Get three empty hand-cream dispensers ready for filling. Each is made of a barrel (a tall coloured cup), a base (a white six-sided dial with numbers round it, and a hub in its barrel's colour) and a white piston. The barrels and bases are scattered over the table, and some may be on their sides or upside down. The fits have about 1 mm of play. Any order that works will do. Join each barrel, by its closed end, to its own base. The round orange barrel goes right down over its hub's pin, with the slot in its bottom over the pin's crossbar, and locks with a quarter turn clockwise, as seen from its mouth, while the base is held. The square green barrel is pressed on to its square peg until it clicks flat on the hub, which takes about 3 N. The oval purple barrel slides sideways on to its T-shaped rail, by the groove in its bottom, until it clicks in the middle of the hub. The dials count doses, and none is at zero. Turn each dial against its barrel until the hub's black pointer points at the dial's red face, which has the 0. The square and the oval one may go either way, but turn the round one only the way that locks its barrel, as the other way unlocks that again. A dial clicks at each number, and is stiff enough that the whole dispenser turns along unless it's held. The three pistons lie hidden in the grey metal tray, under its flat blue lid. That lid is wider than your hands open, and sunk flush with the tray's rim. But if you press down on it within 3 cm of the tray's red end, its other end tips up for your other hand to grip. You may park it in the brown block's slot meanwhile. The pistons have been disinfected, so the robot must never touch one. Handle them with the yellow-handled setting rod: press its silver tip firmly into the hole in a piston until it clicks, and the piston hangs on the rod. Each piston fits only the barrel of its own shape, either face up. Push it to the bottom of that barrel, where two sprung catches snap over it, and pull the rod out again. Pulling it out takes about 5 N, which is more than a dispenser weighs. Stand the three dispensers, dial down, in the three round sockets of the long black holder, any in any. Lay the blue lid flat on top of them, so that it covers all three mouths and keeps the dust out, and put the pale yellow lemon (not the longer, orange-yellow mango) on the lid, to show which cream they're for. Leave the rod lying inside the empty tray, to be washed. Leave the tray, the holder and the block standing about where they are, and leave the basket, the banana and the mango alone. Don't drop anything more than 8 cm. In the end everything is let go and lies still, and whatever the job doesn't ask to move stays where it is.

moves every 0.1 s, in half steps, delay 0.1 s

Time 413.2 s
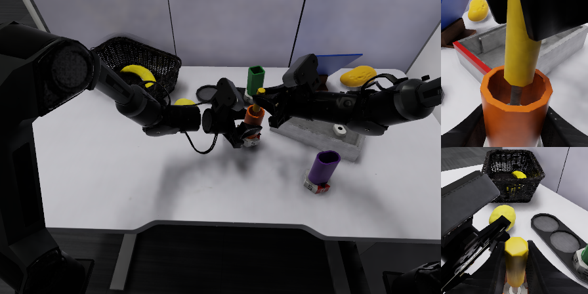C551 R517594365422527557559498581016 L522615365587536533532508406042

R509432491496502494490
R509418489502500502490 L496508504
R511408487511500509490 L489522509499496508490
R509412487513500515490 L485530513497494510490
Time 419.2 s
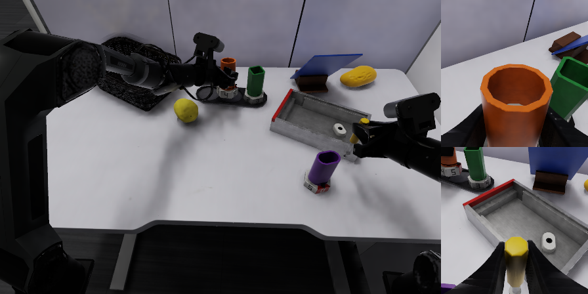C551 R570599346472541587595500531016 L507612411563544565575488435042

L513498507
L510498505
L508500505
L509498507
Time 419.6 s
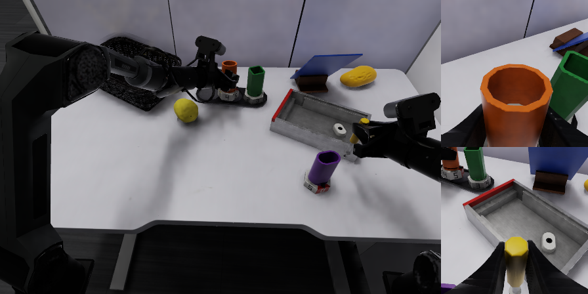C551 R570599346472541587595500531016 L507614411562544565576488436042

L510494505
L510488503
L510484503
L510482503
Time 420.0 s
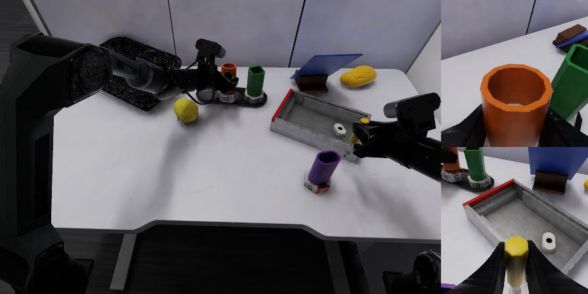C551 R570599346472541587595500531016 L507616411562545565576488436042

L510482503
L510486503
L506490501
L502494502
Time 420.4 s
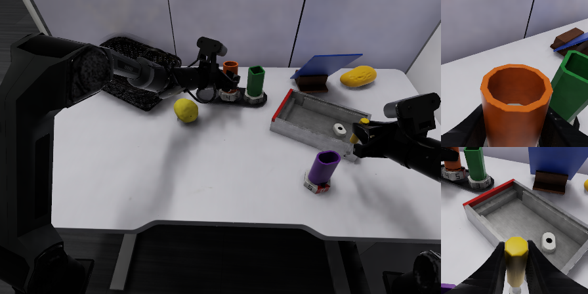C551 R570599346472541587595500531016 L509614411562544565575489435042

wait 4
L500502502
L502504504
L502510504498500500490
L502518502
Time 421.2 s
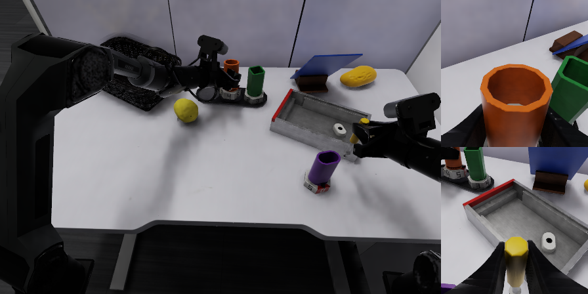C551 R570599346472541587595500531016 L509613412563543565575489435042

L498528500
L496532498
L496526504
L497518508
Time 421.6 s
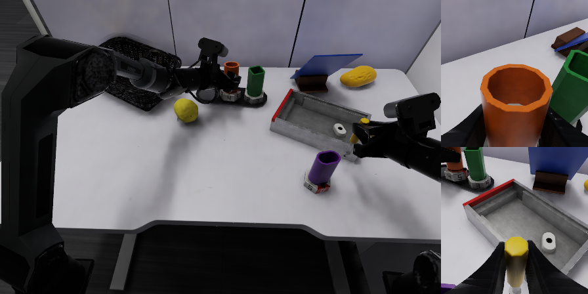C551 R570599346472541587595500531016 L509616412562544565575489435042

L497512514502500500490
L496510518
L499510512506500499490
L502510504510502499490
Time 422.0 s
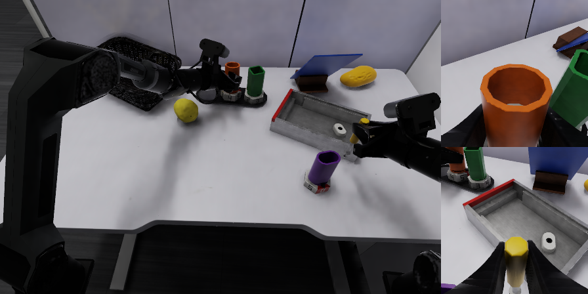C551 R570599346472541587595500531016 L510617414563543565575490435042

L498512498512502501490
L494514495512500499490
L489516491510498499490
L485518491510498499490
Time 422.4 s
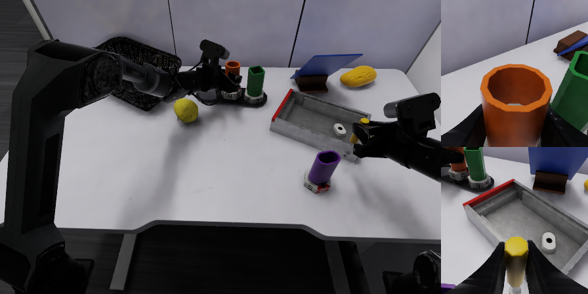C551 R570599346472541587595500531016 L510616414563538568575495434042

L491518489510498499490
L497518486508500499490
L499520486506500501490
L499520488504500502490
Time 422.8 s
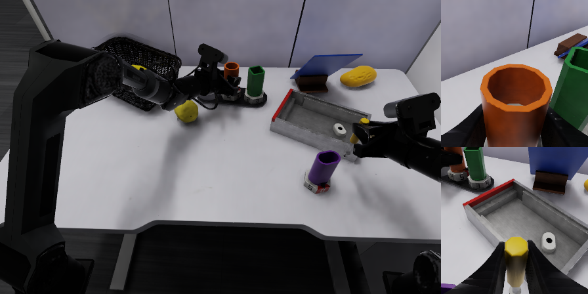C551 R570599346472541587595500531016 L509616413563532570575499434042

L499520490
L497518492
L497516492
L499516492
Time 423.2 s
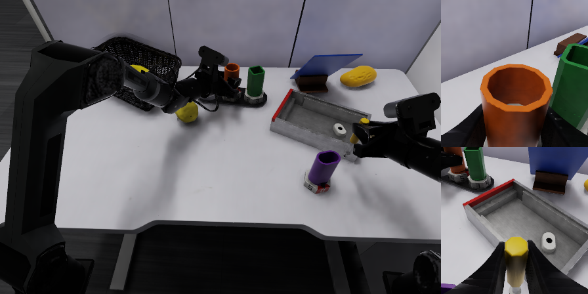C551 R570599346472541587595500531016 L510617413563531571575501434042

L497518492
L499514494
L500512496
L498512496
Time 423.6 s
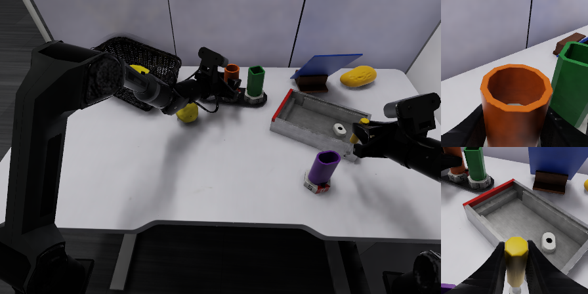C551 R570599346472541587595500531016 L509617412563531571575500434042

L500512496
L500510498
L498510498
L500510498
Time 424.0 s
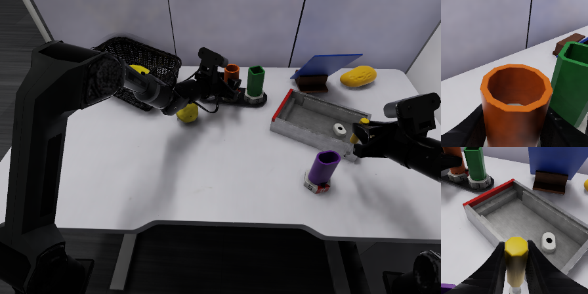C551 R570599346472541587595500531016 L509617412563531571575500434042

L500508498
L498508498
L498508498
L500508498
L498508498
L500508498
L500506498
L500506498
L498506500
L500506498
L500506500
L500506500
L500504500
R501488510504500500490 L500504500500500500517
R502476520510502501490 L500504500500500500517
R505456538518508502490 L500504500500500500514
R510440549525514506490 L500486502
R510442547525514506490 L503472506506500496500
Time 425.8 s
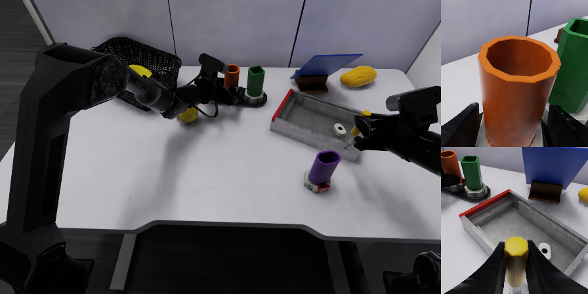C551 R571595349474536590596499528016 L509622411562535570575499434057

R514438549525516508490 L498468502506500496500
R514434551527516508490 L492464499506500496500
R514436547525516508490 L490468497506500496500
R519438553525522510490 L479464486
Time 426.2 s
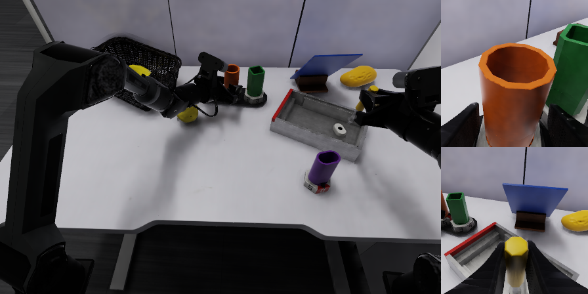C551 R573585357481523596598499519016 L509620411563534570575499434057

R523440558525528512490 L468458475
R520456544519522508490 L474462480
R523468538515524507490 L470450474
R523478538511528507490 L467440465506500497500
